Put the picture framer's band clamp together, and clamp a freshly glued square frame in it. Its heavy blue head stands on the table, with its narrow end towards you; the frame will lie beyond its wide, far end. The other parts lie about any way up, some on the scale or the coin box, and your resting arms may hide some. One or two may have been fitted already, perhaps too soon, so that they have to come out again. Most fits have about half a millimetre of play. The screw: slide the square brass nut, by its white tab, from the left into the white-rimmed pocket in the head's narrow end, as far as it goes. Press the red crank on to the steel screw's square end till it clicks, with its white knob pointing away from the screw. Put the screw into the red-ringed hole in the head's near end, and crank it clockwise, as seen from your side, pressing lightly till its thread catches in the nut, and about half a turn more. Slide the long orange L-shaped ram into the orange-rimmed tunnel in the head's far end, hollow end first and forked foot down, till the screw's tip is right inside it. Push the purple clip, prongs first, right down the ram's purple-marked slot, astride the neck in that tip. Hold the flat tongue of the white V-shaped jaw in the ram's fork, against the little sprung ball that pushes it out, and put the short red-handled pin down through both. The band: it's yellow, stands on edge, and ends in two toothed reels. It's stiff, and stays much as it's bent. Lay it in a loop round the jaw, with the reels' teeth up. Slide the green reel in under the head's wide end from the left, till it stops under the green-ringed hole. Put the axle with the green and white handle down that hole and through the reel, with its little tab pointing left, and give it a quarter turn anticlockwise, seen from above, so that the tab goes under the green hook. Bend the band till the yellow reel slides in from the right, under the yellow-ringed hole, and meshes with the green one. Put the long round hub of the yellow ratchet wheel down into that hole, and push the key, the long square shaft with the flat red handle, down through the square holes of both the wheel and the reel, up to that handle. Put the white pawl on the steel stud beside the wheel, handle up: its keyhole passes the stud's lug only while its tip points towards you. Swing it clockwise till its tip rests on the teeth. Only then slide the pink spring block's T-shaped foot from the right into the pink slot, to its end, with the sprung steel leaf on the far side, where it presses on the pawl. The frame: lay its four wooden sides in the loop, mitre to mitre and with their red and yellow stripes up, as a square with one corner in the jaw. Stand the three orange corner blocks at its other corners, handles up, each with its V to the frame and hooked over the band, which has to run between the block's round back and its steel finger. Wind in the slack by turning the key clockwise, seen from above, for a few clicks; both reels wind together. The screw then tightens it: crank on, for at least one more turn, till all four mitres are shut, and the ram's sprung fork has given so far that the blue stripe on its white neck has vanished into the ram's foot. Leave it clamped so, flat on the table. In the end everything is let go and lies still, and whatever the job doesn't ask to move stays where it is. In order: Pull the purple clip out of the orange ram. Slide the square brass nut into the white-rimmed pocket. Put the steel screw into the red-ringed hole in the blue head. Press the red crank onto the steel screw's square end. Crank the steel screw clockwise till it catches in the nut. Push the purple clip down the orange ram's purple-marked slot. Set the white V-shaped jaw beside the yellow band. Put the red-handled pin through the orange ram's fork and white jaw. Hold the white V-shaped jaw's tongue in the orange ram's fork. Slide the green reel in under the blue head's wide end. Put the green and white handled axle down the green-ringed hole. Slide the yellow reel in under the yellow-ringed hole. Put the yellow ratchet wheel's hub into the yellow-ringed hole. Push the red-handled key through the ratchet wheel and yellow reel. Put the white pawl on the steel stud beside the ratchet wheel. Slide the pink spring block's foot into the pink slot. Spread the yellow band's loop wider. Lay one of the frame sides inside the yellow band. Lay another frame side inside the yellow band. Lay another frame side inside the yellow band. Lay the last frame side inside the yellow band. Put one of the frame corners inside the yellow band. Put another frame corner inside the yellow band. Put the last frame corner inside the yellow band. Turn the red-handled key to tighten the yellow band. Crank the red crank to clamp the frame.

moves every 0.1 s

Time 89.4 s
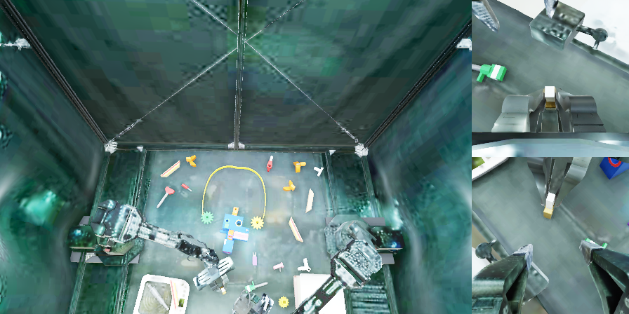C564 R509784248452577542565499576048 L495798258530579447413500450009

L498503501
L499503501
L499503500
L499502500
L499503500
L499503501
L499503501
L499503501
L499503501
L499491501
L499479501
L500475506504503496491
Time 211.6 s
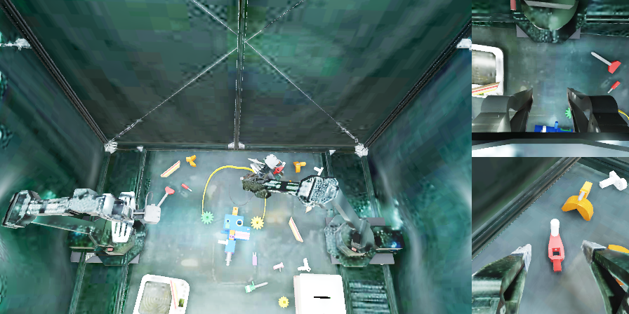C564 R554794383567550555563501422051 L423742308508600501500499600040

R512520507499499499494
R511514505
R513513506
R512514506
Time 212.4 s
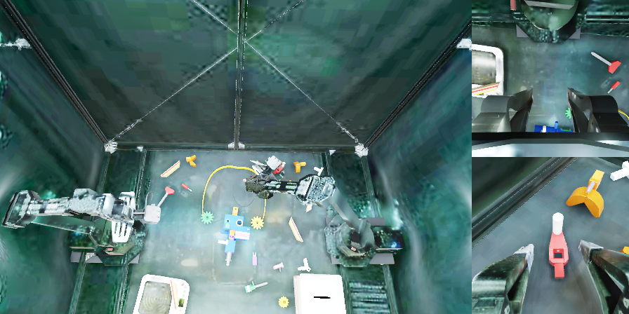C564 R556802386565550557566501424046 L423742308508600501500499600040

R508512501
R508512501
R507511502
R507508502
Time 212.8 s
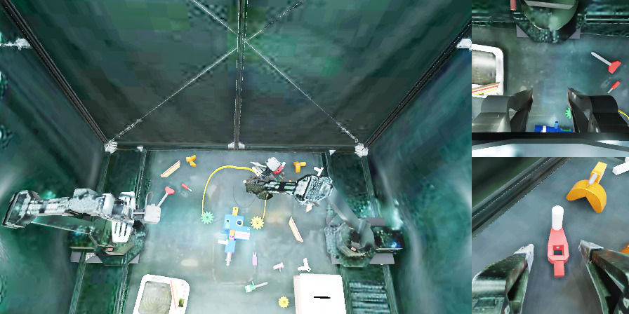C564 R556805385565550557566500425046 L423742308508600501500499600040

R507505502
R507503502
R507503502
R507503502
R507503502
R507503501
R506502501
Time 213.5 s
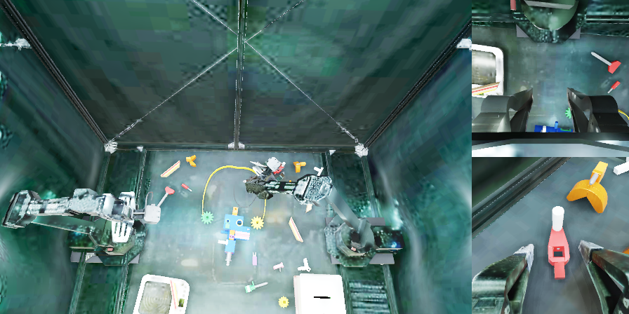C564 R557806386565550557565500424046 L423742308508600501500499600040

R505502500
R505502500
R505502500
R505502500
R504502500
R504502500
R504502500
R504502500
R504502500
R504502500
R503502500
R503502499
R503502499
R502502500
R502502499
R502502499
R502502499
R502502499
R502502499
R502502500
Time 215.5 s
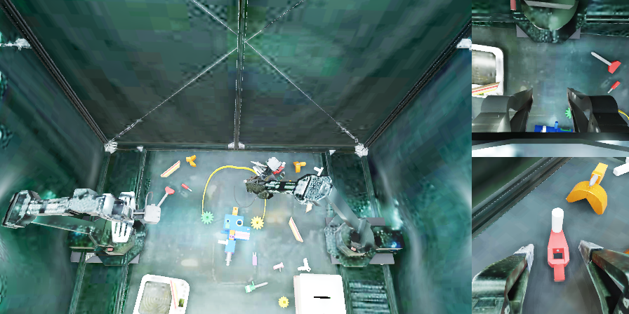C564 R557806386566550557565500424046 L423742308508600501500499600040

R502502500500501500460
R502502500500501500460
R501502499499500500468
R500502498499500499479
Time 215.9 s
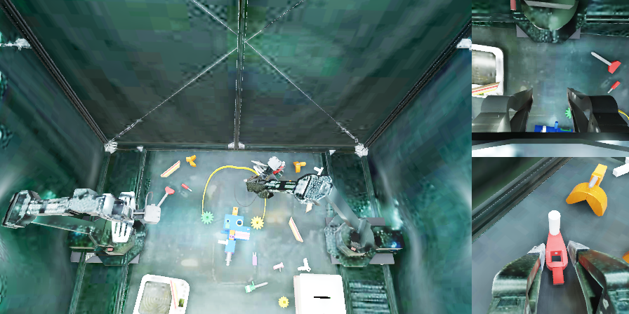C564 R558806387566550556565501424022 L423742308508600501500499600040

R500502498499500499479
R500502498499500500479
R500502498
R500502498
R500502498
R500502498
R500502498
R500502498
R500502498
R500502498
R500502498
R500502498
R500502498
R500502498
R500502498
R500490498
R500479498
R498467494496496498490
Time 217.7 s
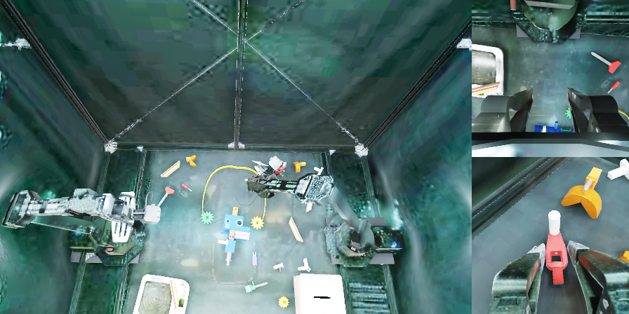C564 R560804386567550554564497423022 L423742308508600501500499600040

R495457492494492497490
R492455487492488495490
R491456483490486494490
R488461478489484493490
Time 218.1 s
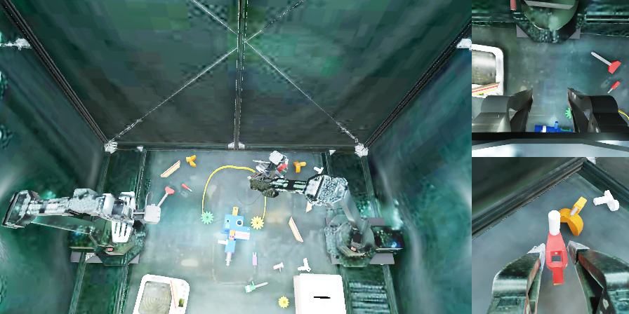C564 R560792382565552555572481433022 L423742308508600501500499600040

R485464477489483494490
R484469476489483494490
R484471476489483493490
R483474475490483493490
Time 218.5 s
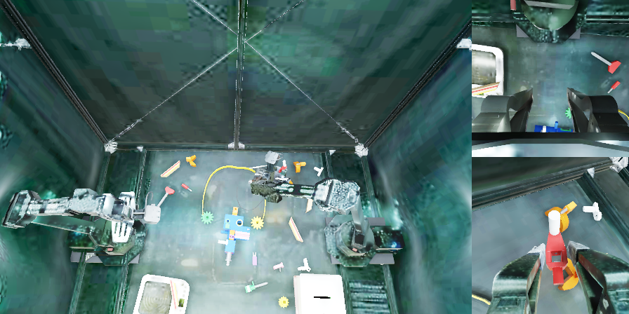C564 R557784375560555557579463452022 L423742308508600501500499600040

R482475475490483493490
R481477474490483493490
R481479474490483493490
R480480474490482494490
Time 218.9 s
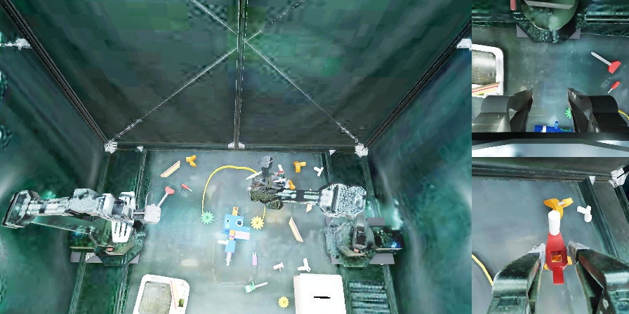C564 R553779367556558559581448474022 L423742308508600501500499600040

R480481474490482494490
R480481474490482493490
R479482474491482493490
R477482474491482494490
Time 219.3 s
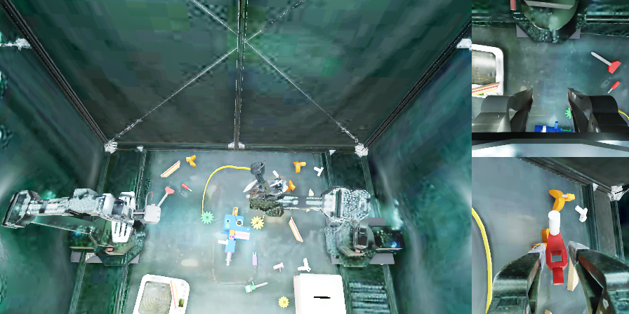C564 R549777360551560561577436499022 L423742308508600501500499600040

R476482473491482495490
R476483473491482495490
R476483473491482495490
R476484472491482494490
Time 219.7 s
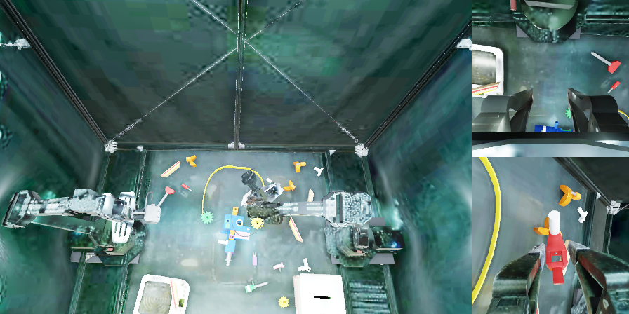C564 R545775353547563562568430520022 L423742308508600501500499600040

R476484471492482494490
R476485471492482495490
R477486471491482494490
R478487472492483495490
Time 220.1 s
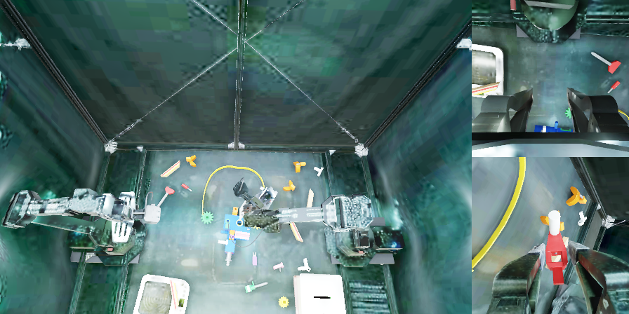C564 R539773344542566562554427542022 L423742308508600501500499600040

R480489475494485496490
R482491477495487497490
R486493484497491499490
R487493486498492499490
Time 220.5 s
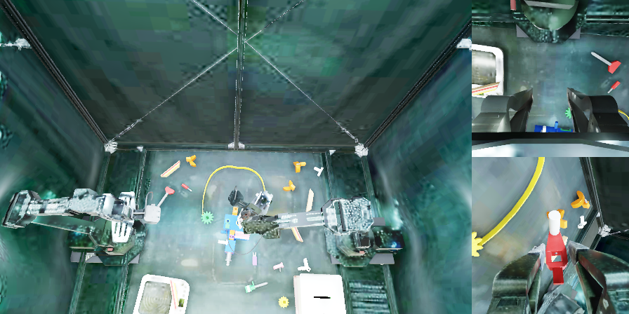C564 R535771338538569562542428554022 L423742308508600501500499600040

R488494487498493499490
R487494486498492499490
R488494486498492499490
R487493486499492500490
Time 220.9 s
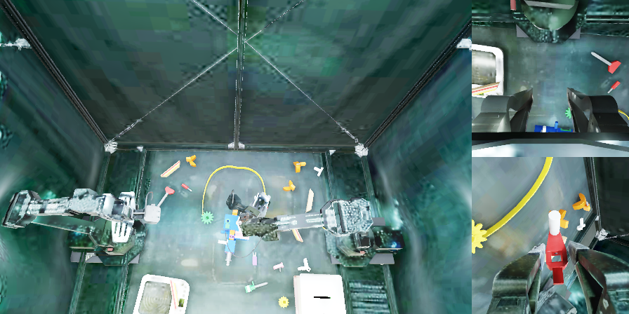C564 R534771336537570562535428560022 L423742308508600501500499600040

R488494486499493500490
R488494487499494500490
R490494490499495501490
R491494492500496502490
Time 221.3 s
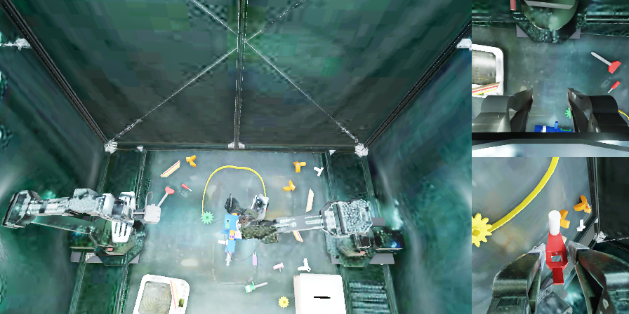C564 R533771334536570562532429563022 L423742308508600501500499600040

R492494493501497502490
R492494493501497502490
R492494493501497503490
R492494493501497503490
R492495493501497502490
R492494494501497502490
R492494494501497503490
R492494493501497503490
R492494494501497502490
R492494493501497502490
R492494493501497502490
R487494485498491499490
R482493475494485495490
R479494467492481493490
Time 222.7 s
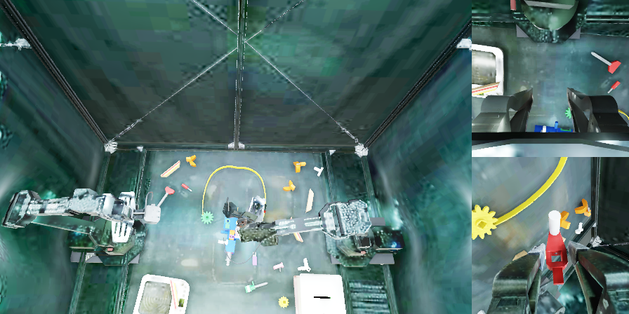C564 R531771330534571561521431569022 L423742308508600501500499600040

R478494465492481493490
R479495466493481493490
R479495467493481493490
R480495466493480493490
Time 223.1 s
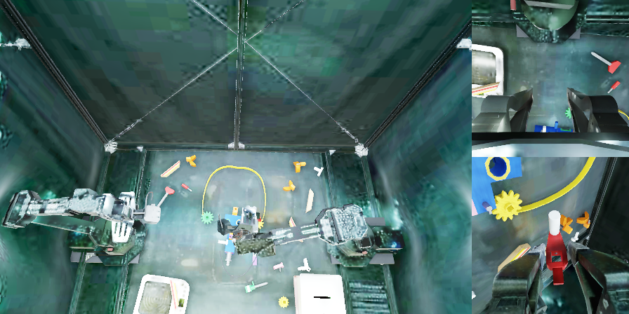C564 R525771321530574561497437578022 L423742308508600501500499600040

R480496465492480493490
R481496464492480493490
R481496464493481493490
R481497464493480493490
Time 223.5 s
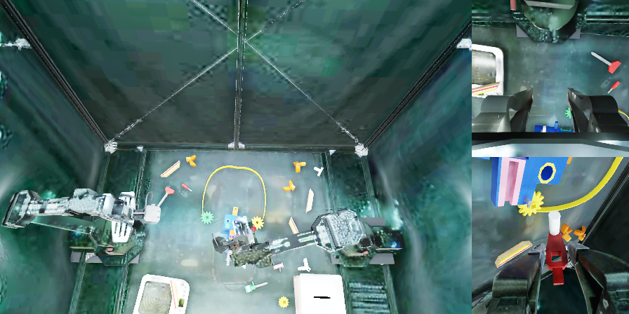C564 R521772313526576559475446580022 L423742308508600501500499600040

R482498463493480493490
R482498463493480493490
R482498463493480493490
R482499464493480494490
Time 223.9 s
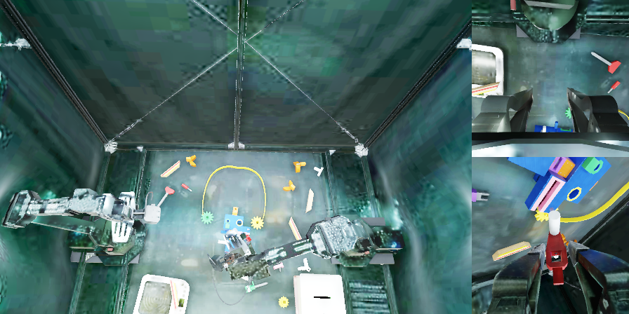C564 R515774302522579558449459576022 L423742308508600501500499600040

R483500463493480494490
R484501464493480493490
R484502463493479493490
R483503464493479494490
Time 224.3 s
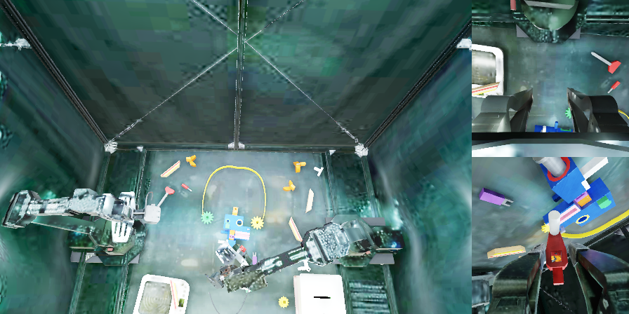C564 R511777293519581555429473564022 L423742308508600501500499600040

R483504464494479494490
R484505465494479494490
R484505465494479494490
R484507467494480494490
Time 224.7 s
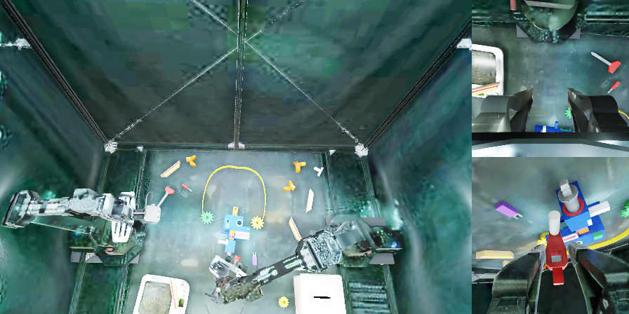C564 R506782284515583554413486547022 L423742308508600501500499600040

R484508468494480494490
R483511471494480494490
R483512473494480495490
R487506478495486498490
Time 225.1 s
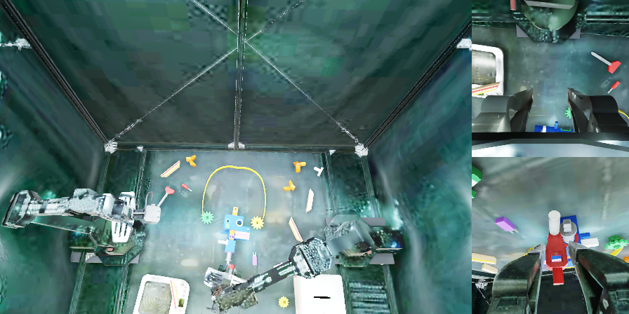C564 R502788279514585552405497531022 L423742308508600501500499600040

R489504482496489499490
R491504486497490500490
R492504488497490500490
R492502489497491501490
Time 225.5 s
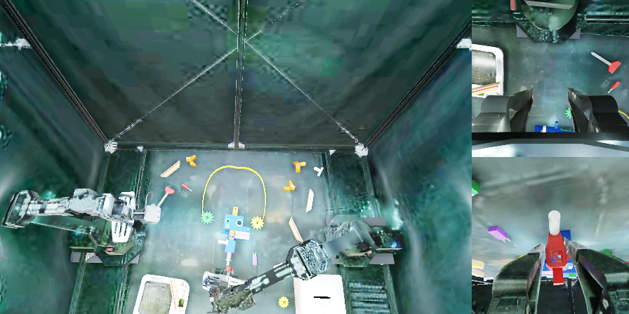C564 R499793277512586550402502520022 L423742308508600501500499600040

R494501490498492501490
R496500491498495501490
R498500493499496501490
R499501496499497502490
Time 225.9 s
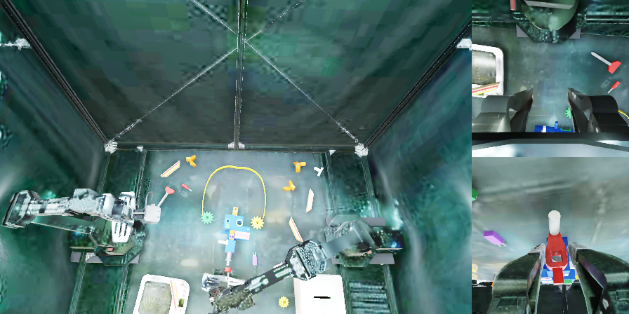C564 R498796277511586549401503517022 L423742308508600501500499600040

R499501497499498502490
R498496496
R497491496
R497490494499498503490
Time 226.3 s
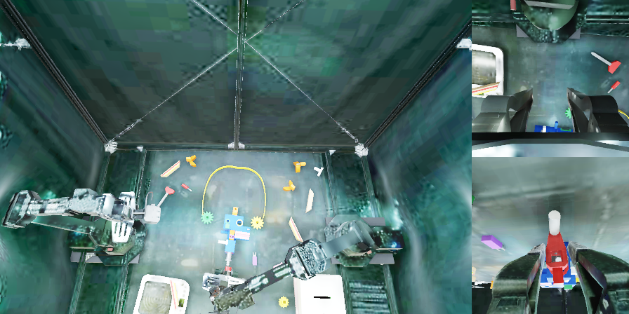C564 R499798277511586549401503516022 L423742308508600501500499600040

R497491493500498502490
R497490493500498502490
R497490493499498503490
R496490492499498503490
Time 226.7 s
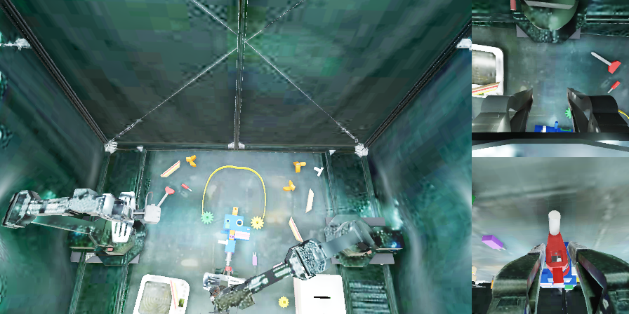C564 R499798278511586550401504516022 L423742308508600501500499600040

R496490493499498503490
R497489493499498503490
R497489493499498503490
R497489493499498503490
R496488493499499503490
R497488493499499503490
R496488493499498503490
R494485491499498503490
R493481488499498503490
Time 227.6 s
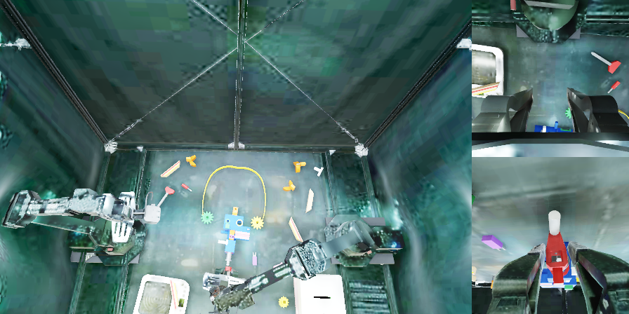C564 R498798277511586550401504516022 L423742308508600501500499600040

R494483489499498503490
R495487490499498503490
R496489491499498503490
R496490491499498503490
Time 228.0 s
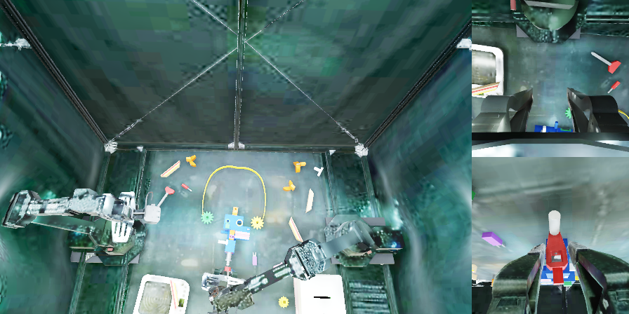C564 R498797277511586549401503516022 L423742308508600501500499600040

R497492492499498503490
R498494493499498503490
R499497495499498502490
R499495495499498502490
R498492494499498503490
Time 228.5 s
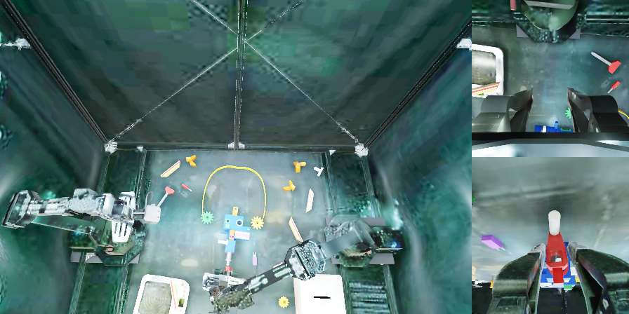C564 R498798277511586550401504516022 L423742308508600501500499600040

R497490493499498503490
R497488493499499503490
R497488493499499503490
R497488493499499503490
R497488493499499504490
R497488493499499504490
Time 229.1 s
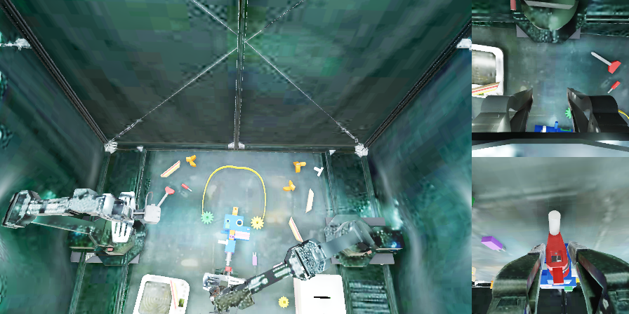C564 R499799277512586550401504516022 L423742308508600501500499600040

R496488493499498503490
R496486493499498503490
R496486493499499504490
R496486493499499504490
R496487493499498503490
R496487493499498503490
R496486493499498503490
R496486493499499504490
R495486493499498504490
R495486493499498503490
R496486493499498503490
R495486493499498504490
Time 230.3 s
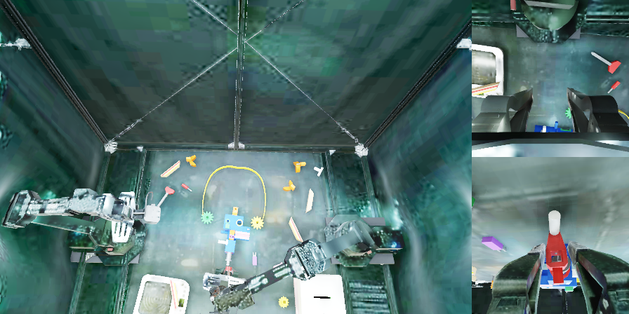C564 R499799278512586550401504516022 L423742308508600501500499600040

R495486493499498504490
R495486493499498504490
R495486493499498504490
R495486493499498504490
R496486493499499504490
R496486493499499504490
R496486493499498503490
R496486493499498503490
R495486493499498504490
R495486493499498504490
R495486493499498504490
R495482491499499504490
R494478489499499504490
R493479489499498504490
R494483490499498503490
R495487491499497503490
